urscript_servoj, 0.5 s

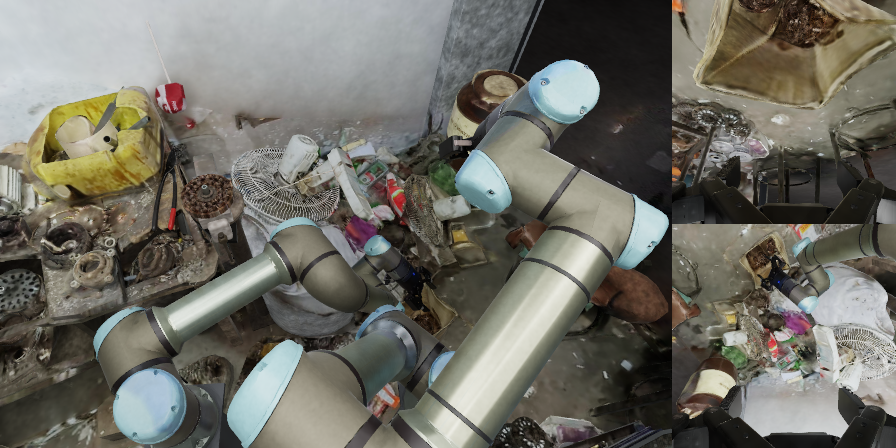R joints 45 -127 110 -95 -70 -40, 375 -338 414, 48 2 -88, 0 100 2, 88. L joints 32 2 59 -180 -130 49, 395 -410 -324, -34 -66 -67, 89 -45 -1, 87. Camera -161 -45 1002, 56 -3 -83, -6 -100 0
servoj([0.7840, -2.2107, 1.9273, -1.6524, -1.2151, -0.7029]) # right
rq_move(0) # right
servoj([0.5645, 0.0262, 1.0367, -3.1460, -2.2731, 0.8582]) # left
rq_move(2) # left

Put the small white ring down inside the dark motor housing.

servoj([0.5498, -0.3808, 1.5683, -3.2811, -2.2256, 0.8128]) # left
rq_move(1) # left
